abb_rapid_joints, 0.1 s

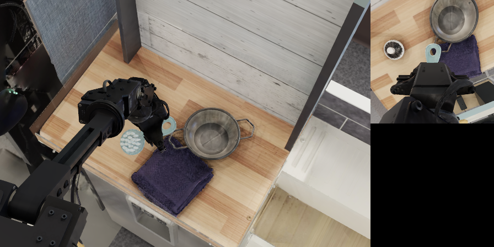R joints 14 2 34 -8 48 45, 278 60 71, 14 -7 -99, -43 -90 0, 20. Camera 26 -166 849, 35 22 -91, 53 -85 0
MoveAbsJ [14.2,1.9,33.5,-7.6,47.6,44.9], vmax, fine, tool0;
g_MoveTo 19.9;

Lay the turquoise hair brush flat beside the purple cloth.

MoveAbsJ [6.8,0.0,36.2,-5.1,46.0,32.1], vmax, fine, tool0;
g_MoveTo 9.2;
